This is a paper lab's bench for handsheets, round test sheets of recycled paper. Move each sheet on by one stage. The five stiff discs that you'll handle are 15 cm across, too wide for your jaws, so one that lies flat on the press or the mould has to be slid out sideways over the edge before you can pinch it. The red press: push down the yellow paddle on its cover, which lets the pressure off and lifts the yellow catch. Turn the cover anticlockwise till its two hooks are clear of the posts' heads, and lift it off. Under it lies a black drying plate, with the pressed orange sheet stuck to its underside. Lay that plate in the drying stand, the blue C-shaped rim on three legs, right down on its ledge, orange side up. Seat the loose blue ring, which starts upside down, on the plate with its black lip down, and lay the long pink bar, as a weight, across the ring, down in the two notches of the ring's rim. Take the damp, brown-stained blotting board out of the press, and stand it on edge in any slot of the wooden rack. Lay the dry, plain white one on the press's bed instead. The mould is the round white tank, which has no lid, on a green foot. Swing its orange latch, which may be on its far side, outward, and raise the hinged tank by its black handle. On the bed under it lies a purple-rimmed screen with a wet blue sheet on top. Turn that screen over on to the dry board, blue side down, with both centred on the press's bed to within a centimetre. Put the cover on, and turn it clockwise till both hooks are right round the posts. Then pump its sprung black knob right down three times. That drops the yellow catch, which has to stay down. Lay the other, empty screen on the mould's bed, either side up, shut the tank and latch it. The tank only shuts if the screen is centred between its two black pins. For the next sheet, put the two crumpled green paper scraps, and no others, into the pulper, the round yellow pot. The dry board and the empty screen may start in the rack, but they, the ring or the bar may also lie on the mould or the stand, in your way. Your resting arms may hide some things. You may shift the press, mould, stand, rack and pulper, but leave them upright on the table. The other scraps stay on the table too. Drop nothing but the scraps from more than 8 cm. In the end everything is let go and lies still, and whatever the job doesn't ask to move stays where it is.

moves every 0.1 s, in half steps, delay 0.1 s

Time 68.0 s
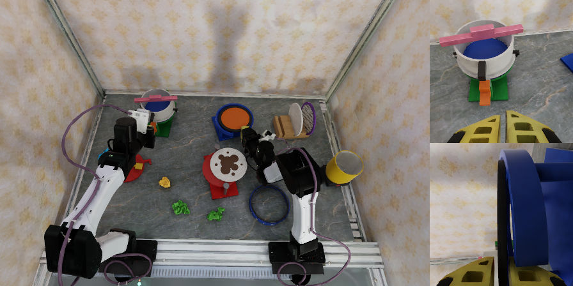C560 R535725399461509592503600491006 L445695378514555582599499484000

R492480503515504507495
R494480503515502505495
R496480500513502505495
R500476502510502503495
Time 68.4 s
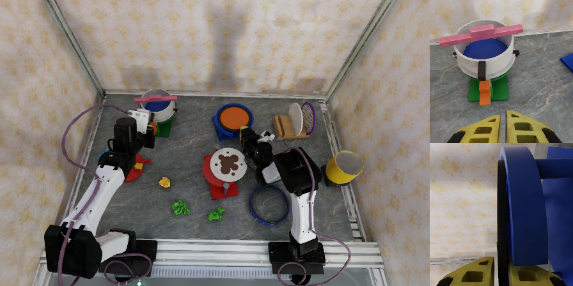C560 R535725399462507592502600494006 L445695378514555582599499484000

R500480502508502503495
R500488500
hold
hold
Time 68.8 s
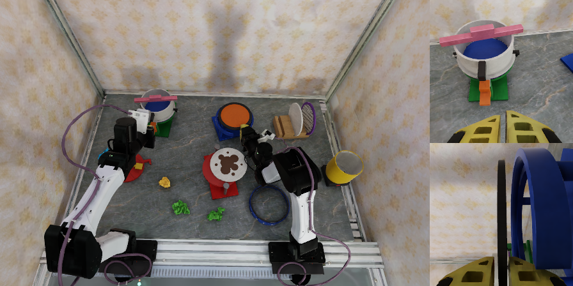C560 R535722399463502593500600499006 L445695378514555582599499484000

R500506498
R500506500
R500506500
R498506498
R500506498
R500506500
R500506500
R500506500
R500506500
R500506500
R500506500
R500504500
R500512498
R500520496
R499528494
R499526494
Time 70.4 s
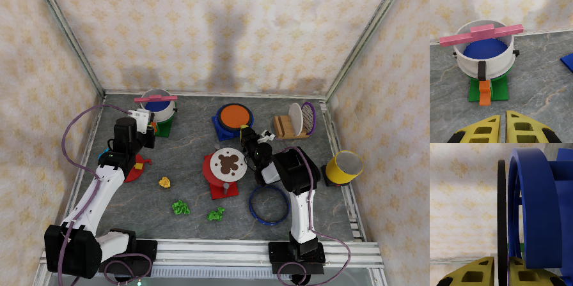C560 R535725399463503593501600497006 L445695378514555582599499484000

R498514496
R498510496
R498512496
R498514498
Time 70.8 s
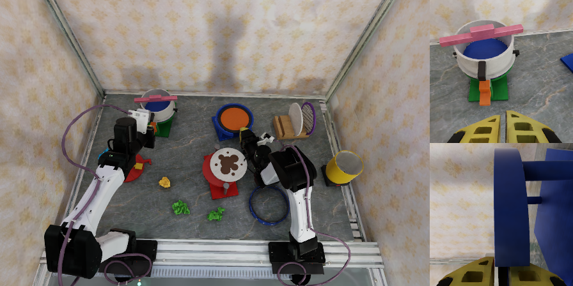C560 R535728399463502593501600498006 L445695378514555582599499484000

R498510498
R498506498
R498502500
R498500500
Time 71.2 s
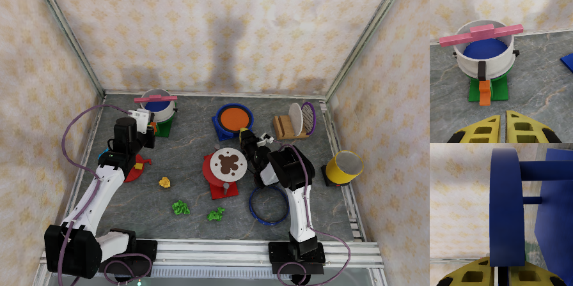C560 R535728399463501593500600499006 L445695378514555582599499484000

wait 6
R498502500498500498515
R498502500498500498515
R498502498496500498512
R500496498496500496500
R502492496496500496500
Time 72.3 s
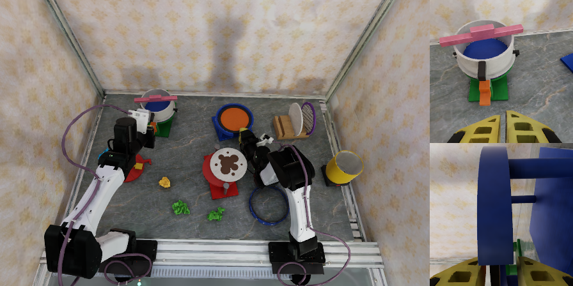C560 R534730399463504593501600496019 L445695378514555582599499484000

R502490496494500497500
R503490494
R503492494
R508492481
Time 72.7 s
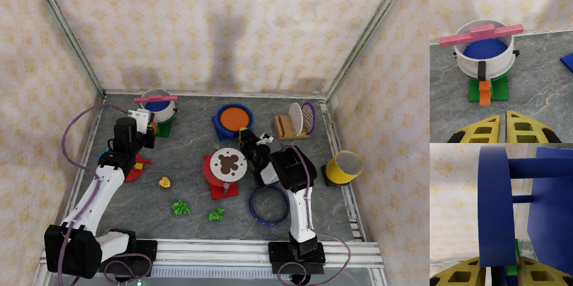C560 R534730399463507593502600493019 L445695378514555582599499484000

R515492468
R521476452498500498500
R528462441496502496500
R525448433488486483500
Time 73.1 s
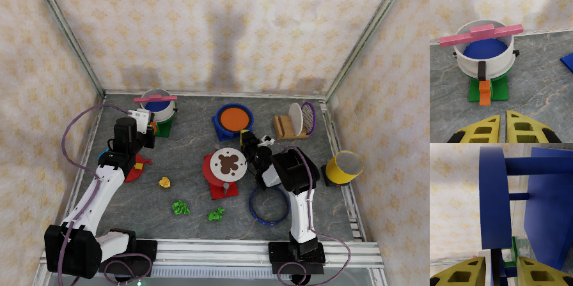C560 R536729395463510592503599490019 L445695378514555582599499484000

R523442431479470472500
R518472420474448460507
R518516406467434451507
R510572380459418454508
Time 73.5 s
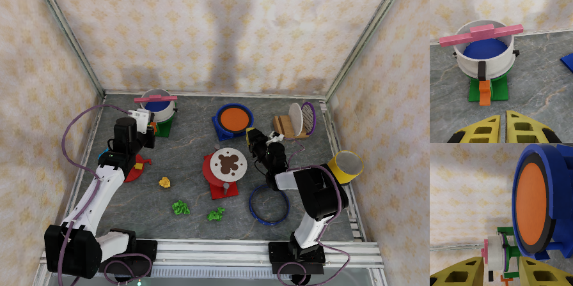C560 R540713387454516587514598490024 L445695378514555582599499484000

R501598359456406460505
R498586343466398485505
R495562336479396506500
R484540343491404531500
